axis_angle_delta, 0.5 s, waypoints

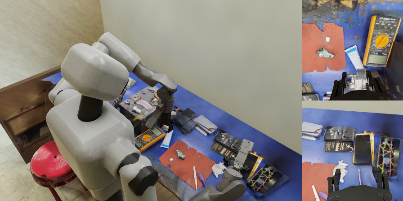R 464 -329 169, 77 22 -60, 26 -96 -1, 72. L 390 41 144, 0 1 -100, -14 99 1, 44. Camera -199 -504 1054, 50 55 -67, 74 -67 0

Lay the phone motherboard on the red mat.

left position: -4.9 -14.3 -7.5; rotation: -0.18 0.10 0.98 2.2; gripper: 3.7
